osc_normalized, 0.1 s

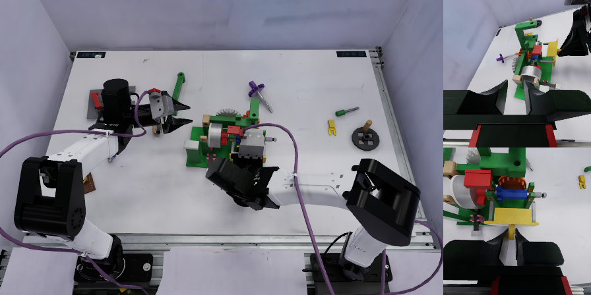R 268 -48 99, 86 -9 -50, -10 -99 1, 12. L 371 114 193, 27 -95 -17, -92 -20 -32, 34. Camera -155 3 955, 48 2 -88, 0 -100 -2

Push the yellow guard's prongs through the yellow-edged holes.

[0.004, 0.001, 0.002, 0.000, 0.000, 0.000, 1.00, 0.000, 0.000, 0.000, 0.000, 0.000, 0.000, 0.17]
